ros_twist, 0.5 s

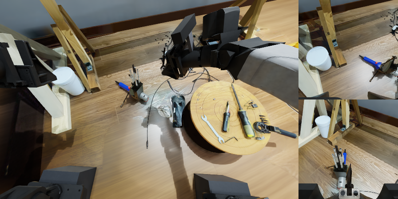R 447 -72 299, 39 75 -54, 88 -47 -1, 33. L 335 316 373, 74 1 -67, 2 -100 0, 74. Camera 156 -19 635, 43 2 -90, 5 -100 0

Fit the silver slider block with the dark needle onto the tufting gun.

right_twist: {linear: {x: 0.018, y: 0.056, z: 0.002}, angular: {x: -0.01, y: 0.00, z: -0.02}}
right_gripper: {position: 0.000}
left_twist: {linear: {x: 0.000, y: 0.000, z: 0.000}, angular: {x: 0.00, y: 0.00, z: 0.00}}
left_gripper: {position: 0.074}
